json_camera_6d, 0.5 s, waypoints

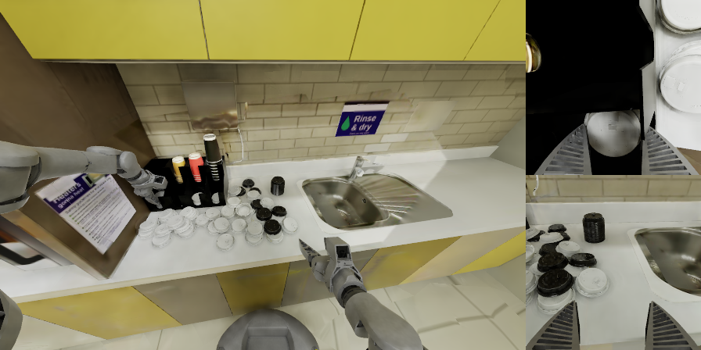R 191 254 574, -4 -6 100, 100 -3 4, 88. L -565 117 825, -16 51 85, 2 86 -51, 68. Base. Camera 648, 0 -81 -58
{"right": {"position": [0.191, 0.254, 0.574], "rotation": [-0.030, -0.998, -0.063, 0.999, -0.032, 0.036], "gripper": 0.088}, "left": {"position": [-0.565, 0.117, 0.825], "rotation": [0.987, 0.061, 0.150, 0.024, 0.861, -0.508], "gripper": 0.068}, "base": [0.000, 0.000, 0.000]}

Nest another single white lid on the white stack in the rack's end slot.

{"right": {"position": [0.191, 0.254, 0.574], "rotation": [-0.027, -0.998, -0.060, 0.999, -0.029, 0.039], "gripper": 0.089}, "left": {"position": [-0.565, 0.129, 0.835], "rotation": [0.987, 0.061, 0.150, 0.024, 0.861, -0.508], "gripper": 0.063}, "base": [0.000, 0.000, 0.000]}
